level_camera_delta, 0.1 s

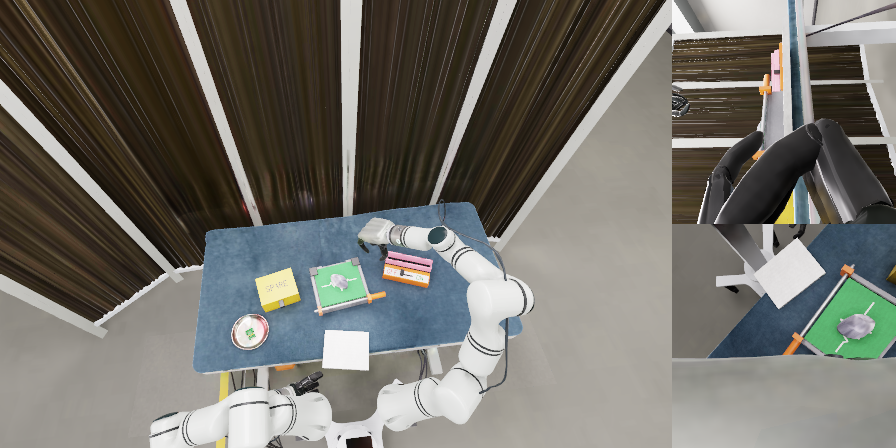R 94 960 520, -9 91 -41, -76 20 62, 44, tips -20 92 116, -35 127 136, -30 86 77, -42 85 60, -61 80 54. L -86 1288 234, 68 -3 74, -1 100 5, 39, tips 11 91 116, 34 124 143, 31 83 84, 45 84 68, 61 80 58. Camera 1296, -2 83 55, 100 3 0

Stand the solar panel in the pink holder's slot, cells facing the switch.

R500500500500500500499t500500500i500500500m500500500 L506501505496496499505t500500499i500499500l500500500
